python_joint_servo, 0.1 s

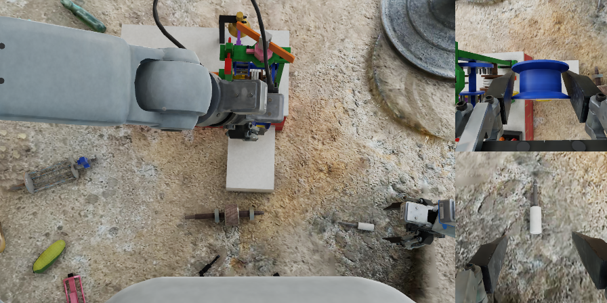R joints -82 43 25 82 -13 12 -62, 240 -339 66, 6 49 -87, 99 -13 0, 63. L joints -48 -63 101 -116 -76 28 1, 392 -53 362, 19 -44 -88, -97 4 -23, 46. Camera 104 12 1201, 26 0 -97, -1 -100 0
right.servo_j([-1.435, 0.745, 0.433, 1.428, -0.228, 0.203, -1.080])
right.gripper.move(0.063)
left.servo_j([-0.833, -1.093, 1.764, -2.020, -1.322, 0.485, 0.023])
left.gripper.move(0.046)

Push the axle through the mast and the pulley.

right.gripper.move(0.064)
left.servo_j([-0.829, -1.070, 1.784, -2.036, -1.297, 0.465, 0.011])
left.gripper.move(0.002)
